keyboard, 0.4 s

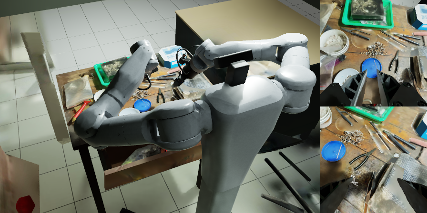R 93 870 1080, -42 85 33, 61 -1 79, 78. L -85 805 991, -14 86 49, 90 -10 43, 17. Camera 984, 0 69 72, 100 0 0

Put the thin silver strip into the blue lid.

R> d100 r22 w30 i2 e6 j3 L> d18 f56 w24 k22 q12 l11 x1
